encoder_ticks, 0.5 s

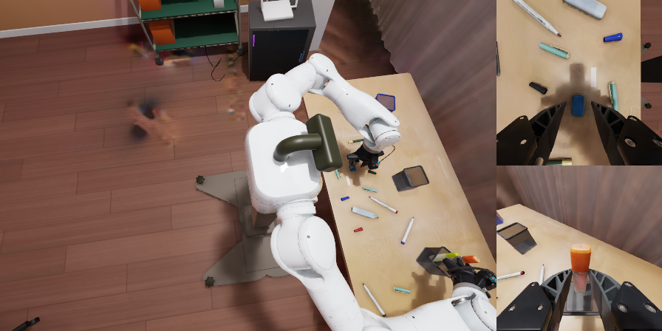R joints -42 -31 40 -67 46 25 39, 597 -331 157, 63 47 -62, 60 -80 1, 24. L joints 33 -49 -15 -96 3 50 -70, 393 93 52, 0 -17 -98, -100 1 0, 44. Camera -130 -199 1060, 4 33 -94, 99 -13 0
1574,1691,2508,1291,2576,2335,2497,24,2422,1486,1879,952,2087,2612,1252,44

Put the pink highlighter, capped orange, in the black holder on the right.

1535,1652,2491,1359,2564,2260,2489,0,2422,1486,1879,952,2087,2612,1253,45
